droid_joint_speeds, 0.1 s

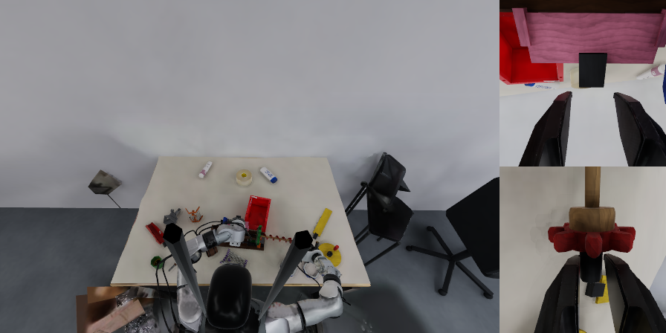R joints -57 -84 89 30 22 -32 -2, 336 -313 52, 78 23 -58, 62 -13 78, 16. L joints -100 36 -70 11 49 -28 -75, 388 26 161, 70 6 -71, 3 99 12, 33. Camera -49 -47 1061, 65 3 -76, 6 -100 1

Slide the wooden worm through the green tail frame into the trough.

[-0.04, -0.05, 0.00, -0.24, -0.02, 0.20, -0.02, 1.00, 0.00, 0.00, 0.00, 0.00, 0.00, 0.00, 0.00, 0.60]
